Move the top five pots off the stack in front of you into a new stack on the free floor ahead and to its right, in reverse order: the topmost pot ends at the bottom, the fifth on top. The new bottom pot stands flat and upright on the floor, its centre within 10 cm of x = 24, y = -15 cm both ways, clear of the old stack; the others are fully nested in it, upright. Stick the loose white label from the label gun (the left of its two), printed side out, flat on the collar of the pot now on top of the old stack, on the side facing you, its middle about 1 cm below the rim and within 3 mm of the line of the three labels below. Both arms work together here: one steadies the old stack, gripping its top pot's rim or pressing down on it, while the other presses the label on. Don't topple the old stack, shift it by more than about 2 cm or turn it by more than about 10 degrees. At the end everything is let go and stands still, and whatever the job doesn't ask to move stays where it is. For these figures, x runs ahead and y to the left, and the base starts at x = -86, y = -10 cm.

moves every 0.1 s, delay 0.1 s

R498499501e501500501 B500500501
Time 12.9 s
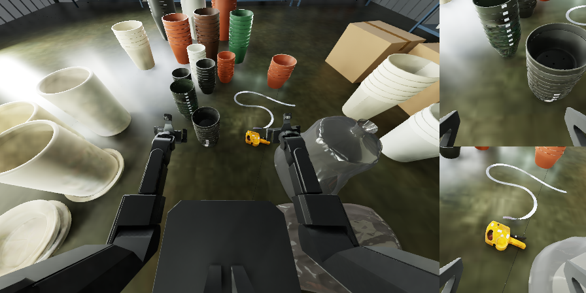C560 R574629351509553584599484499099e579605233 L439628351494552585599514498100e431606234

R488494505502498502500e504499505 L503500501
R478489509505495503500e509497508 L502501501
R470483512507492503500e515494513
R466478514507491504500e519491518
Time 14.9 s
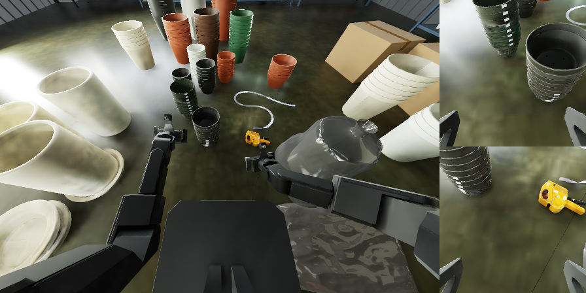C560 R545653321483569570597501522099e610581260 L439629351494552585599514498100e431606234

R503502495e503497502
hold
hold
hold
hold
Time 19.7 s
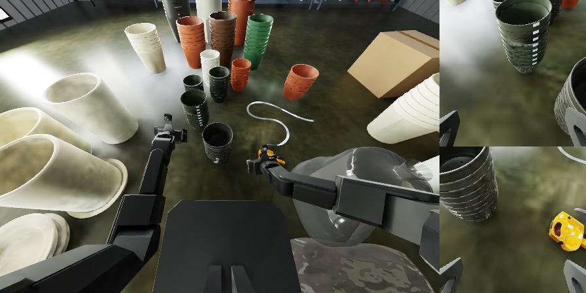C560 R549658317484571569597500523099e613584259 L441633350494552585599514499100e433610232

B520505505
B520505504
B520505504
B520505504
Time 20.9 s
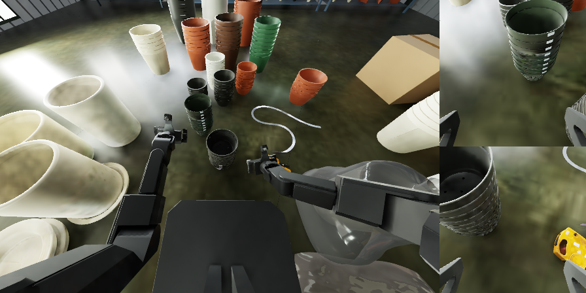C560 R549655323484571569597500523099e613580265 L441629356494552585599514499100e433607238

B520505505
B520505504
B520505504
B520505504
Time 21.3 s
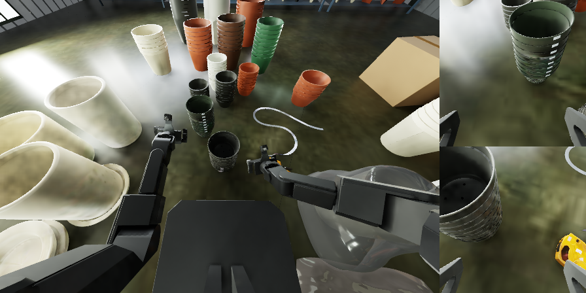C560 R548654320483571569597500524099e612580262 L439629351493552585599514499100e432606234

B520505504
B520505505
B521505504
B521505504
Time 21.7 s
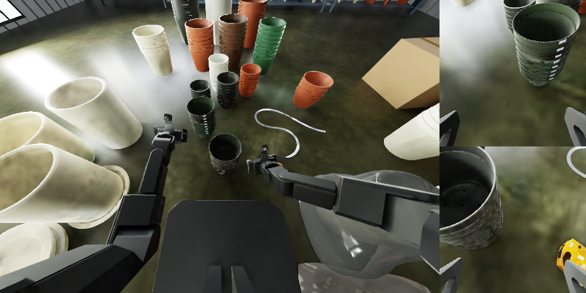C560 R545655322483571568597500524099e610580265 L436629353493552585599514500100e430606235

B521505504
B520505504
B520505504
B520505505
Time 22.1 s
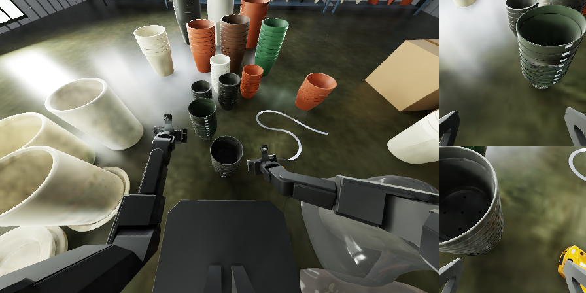C560 R548653320484571569597500523099e612578261 L439628352494552585599514498100e432605234

B520505504
B520505505
B520505505
B520505504
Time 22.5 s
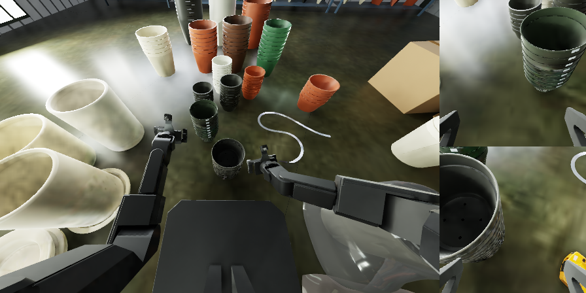C560 R549657317484571569597500524099e613582259 L440631349494552585599514499100e433609232

B520505504
B521505504
B521505504
B521505504
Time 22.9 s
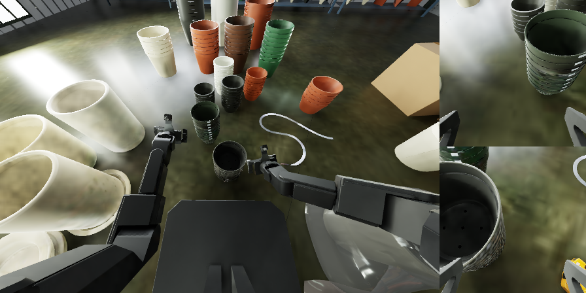C559 R548655320484571569597500523099e612580262 L440629353494552585599514498100e432606235

B521506505
B520506505
B520505504
B520505504
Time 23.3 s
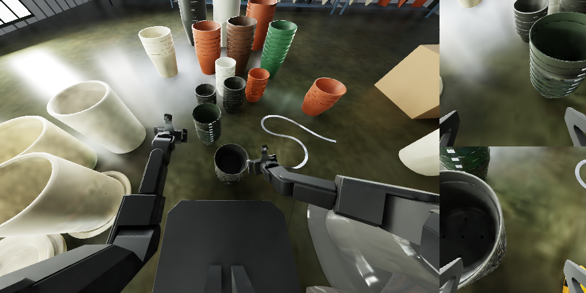C560 R547652320484571569597500523099e611577262 L439626353494552585599514498100e431604235

B520505504
B520505504
B520505505
B520505505
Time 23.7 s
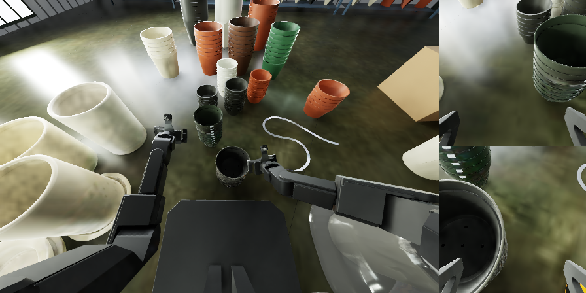C561 R550654315484571569597500523099e614579257 L442628348494552585599514498100e434606230

B521505504
B521505504
B521505504
B520505504
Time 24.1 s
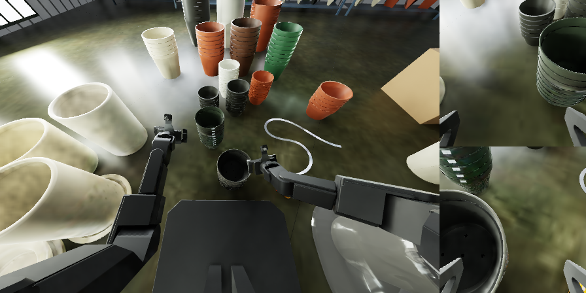C560 R550652317484571569597500524099e614577259 L441626349493552585599514499100e434603232

B515504503
B510503502
B506502501
hold
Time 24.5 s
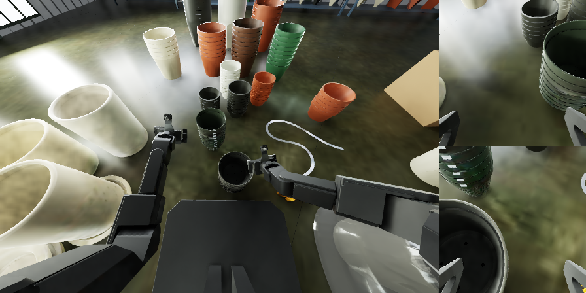C561 R550654317483571568597500525099e615580260 L441629347492552585599514500100e436606229

hold
hold
hold
R496506503500500500460
R492513506500500500460
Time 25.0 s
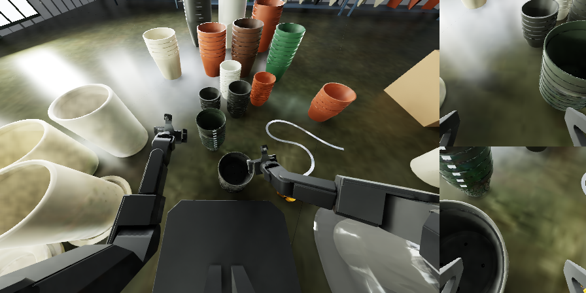C561 R550654317483571569597499525092e615580260 L441629347492552585599514500100e436606229

R492518508500500500460
R488519509500500500478
R494520506500501500493
R499521503
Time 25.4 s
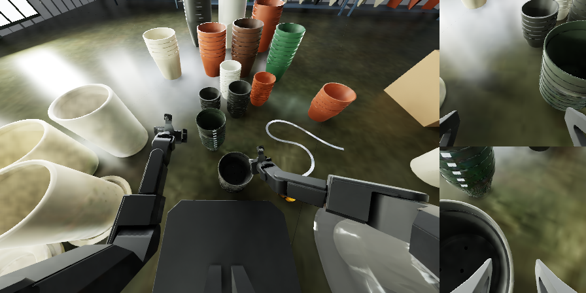C561 R546660319481570569597500526042e611583261 L441629347492552585599514500100e436606229

R503526500
R503529499
R501523497
R500515496
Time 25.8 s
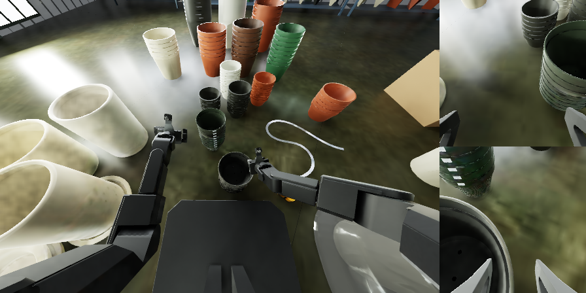C561 R547667321482569570597500526042e608585261 L441629347492552585599514500100e436606229

R500507498499501499460
R499505498499501500460
R497504498499500500474
R499504498499501500493
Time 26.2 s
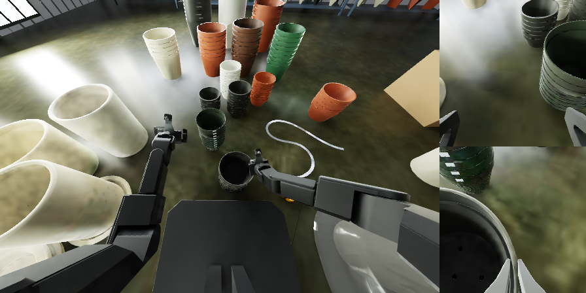C561 R547668320482570569597500526007e607586261 L441629347492552585599514500100e436606229

R499504498499501500494
R499504498499500500494
R500494499
R502484500
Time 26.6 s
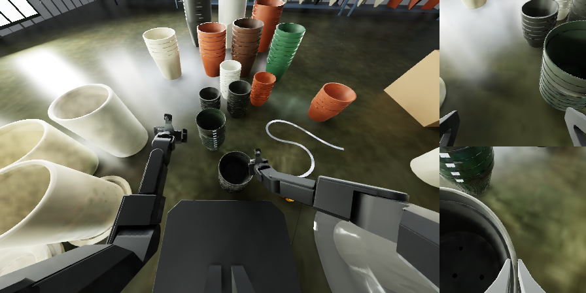C561 R547668320482570569597500525007e607586261 L441629347492552585599514500100e436606229

R501463502
R501447502
R501435508504498502494
R498434508504498502494
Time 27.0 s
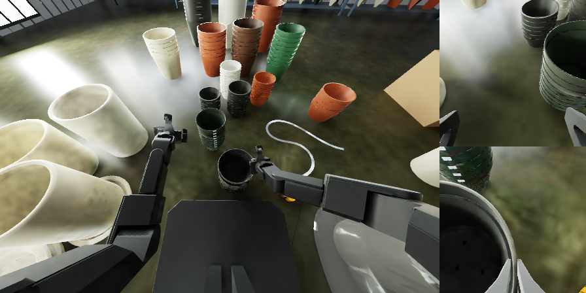C561 R548658319485573566597499523006e611582262 L441629347492552585599514500100e436606229

R494457503503497502494
R494479501503496502494
R501494499
R503495500
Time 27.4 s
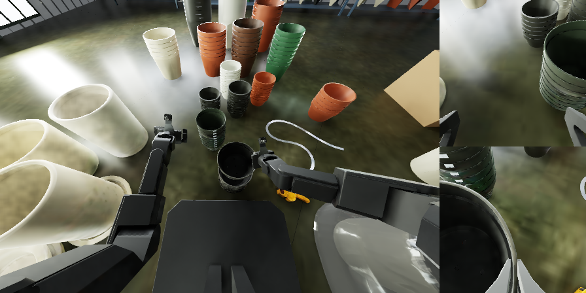C561 R546645320483572568597501524006e615577264 L441629347492552585599514500100e436606229

R504494501
R504494501
R503495501
R501496502
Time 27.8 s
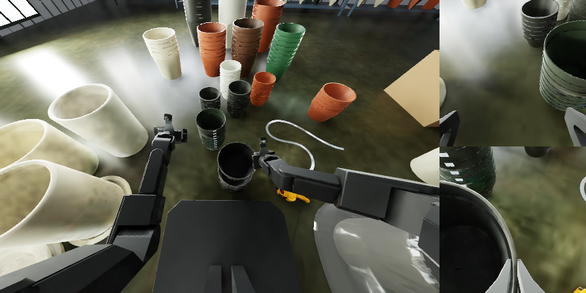C561 R547645320483572568597500524006e615577264 L441629347492552585599514500100e436606229

R499497501
R499498500
hold
hold
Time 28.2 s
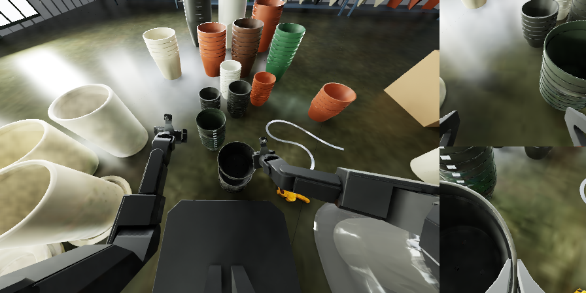C561 R547644320482571568597500525006e616576264 L441629347492552585599514500100e436606229

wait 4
R512500510 L500504500
R525500518 L500507500
R539502526500503498494 L500511499
R534503522501505497494 L501509499
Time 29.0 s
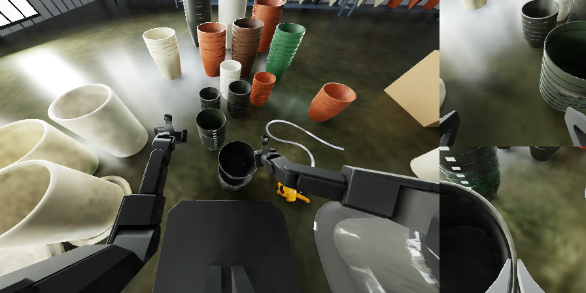C561 R549643323479571567596502529006e618574264 L441630347492552585599514500100e436606229

R530502521501504498494 L501509499
R526503520 L501510499
R537501527 L501512499
R535501523501504498494 L501510499
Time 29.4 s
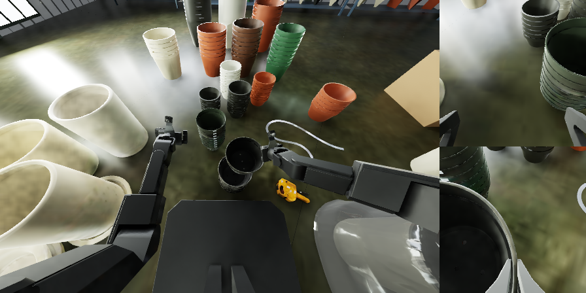C561 R558644330479571567596502529006e622570264 L441633347492552585599514500100e436606229

R534502521500504498494 L502510499
R529504521 L502510499
R537501528500503499495 L503512499
R535500523501504498495 L503509499
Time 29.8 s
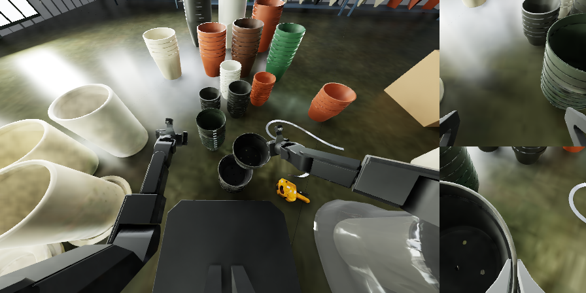C561 R567644337479571567596502529006e624566265 L440635347492552585599514501100e436606229

R536501521501505498494 L504509499
R532504520 L505510500
R538502526500503499495 L505512500
R533499522500504498495 L505509500
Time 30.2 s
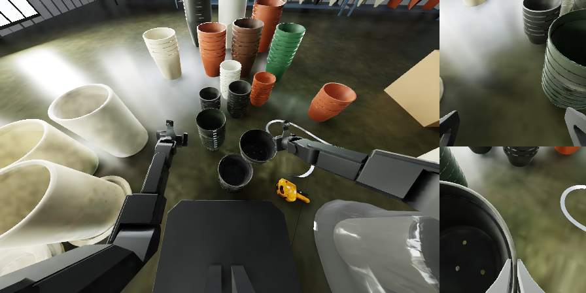C561 R578644346479571567596501529006e626562266 L440639347492552585599514501100e436606229

R535501521500505498495 L505508500
R533505521500503500495 L506509501
R540506526500504499495 L506512500
R530504521500505499495 L506509500
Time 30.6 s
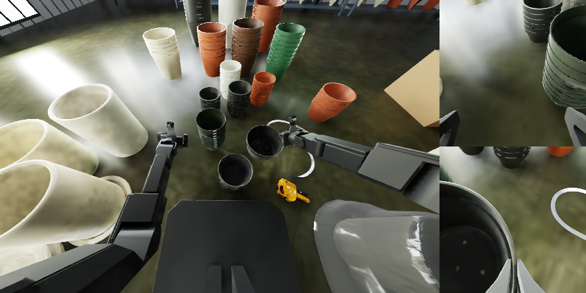C561 R588645352480571567596500528006e626560268 L439641347492552585599514501100e436606230

R523513519501504499495 L506509500
R513524517 L506510500
R517533519499503500495 L507512500
R513522513499503500495 L507510499
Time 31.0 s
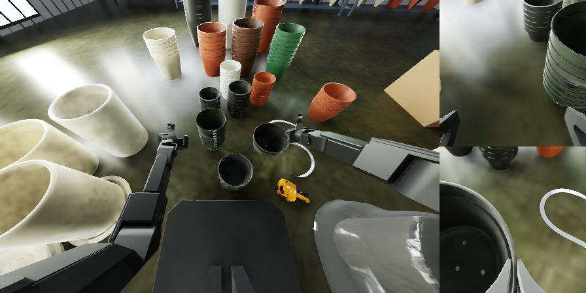C561 R597649358481570569596500527006e622561272 L439644347492552585599514501100e436606230

R511526506499503499495 L507508500
R503534503 L506509501
R502545502498502499495 L506511500
R497533501497502499495 L507509500
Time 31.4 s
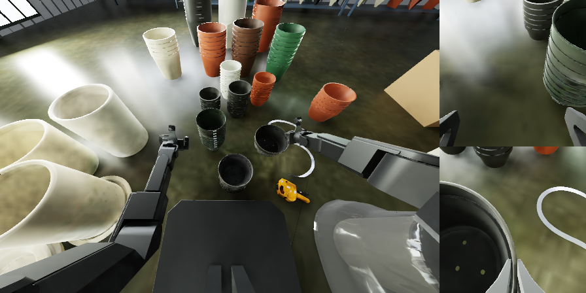C561 R601658361481569570597500526006e613566277 L439647347492552585599514501100e437606231

R502532500498503498495 L507509499
R504522501 L507498501
R511520499498505496495 L507499500
R505514499498503497495e500510499 L507500501
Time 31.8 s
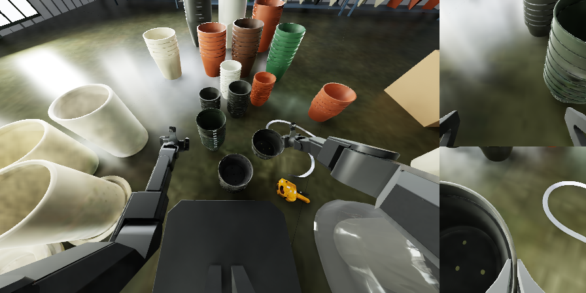C561 R600668361481570569596501526006e599572284 L439649347491553584599514501100e437606231

R505510500e517509492 L507504501e502513499
R499510498501499503495e503512498 L507509501e503513500
R501519496e490517503 L506505499e502514498
R500521498 L506505499
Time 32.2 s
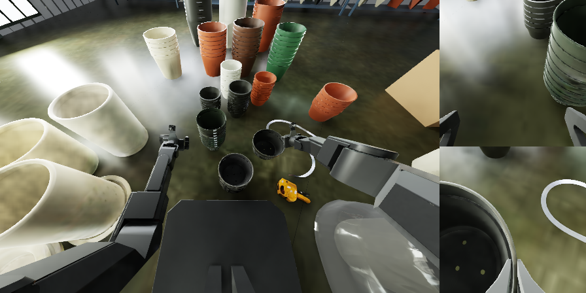C561 R602668361483571568597499526006e598572284 L439647347491553584599514501100e437607231

R492517500 L506504501
R490517500 L505511499
R491517500 L505514498
R491516500 L505511498
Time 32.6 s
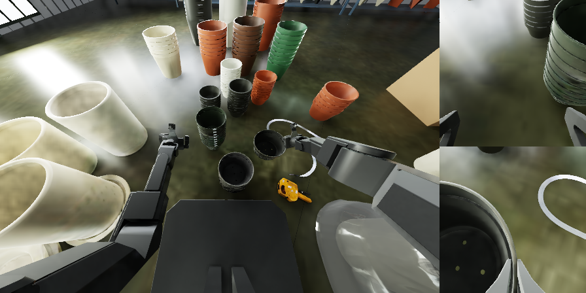C560 R605670364486571569598498522006e597574288 L442646356494552585599514498100e435607239

R492515500 L505499498
R497513500e488513505 L505499498
R501513499e490512504 L504502499
R503512501 L502512497
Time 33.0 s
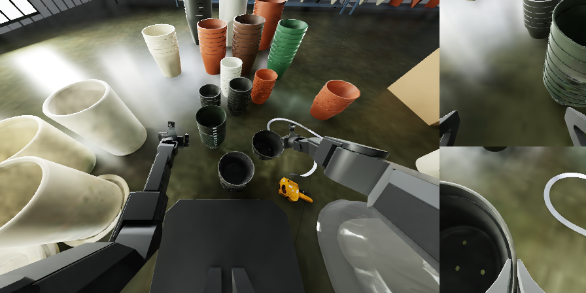C560 R599671360484571568597500523006e592575284 L439643351494552585599514499100e433608234

R501510502 L503513497
R501509502 L503501496
R500509502 L503501497
R500509502 L502502498
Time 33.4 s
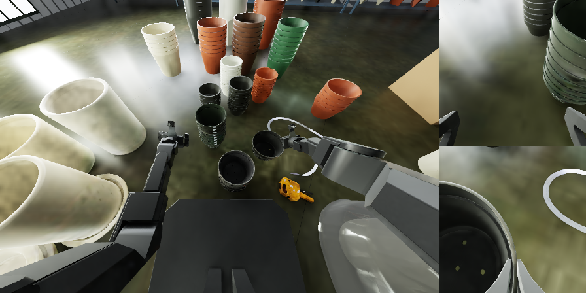C560 R597670357484571568597499523006e588573283 L436639348493553585599514499100e431606230

R500509502 L501510497
R499510502 L501512497
R499510501 L501500497
R498510501 L501500497
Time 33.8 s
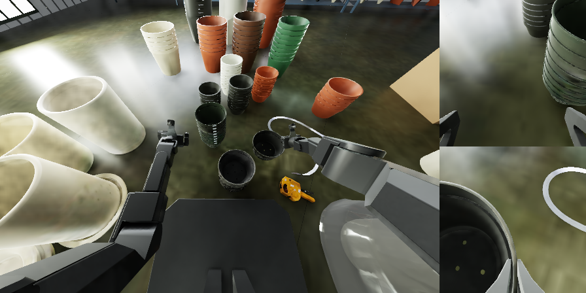C560 R599669361485571569598499522006e589572286 L438637352494553585599514498100e431605235

R498510501e505510498 L501502498
R498510501e506510497 L501510497
R497511500 L501513496
R500511498 L501510497
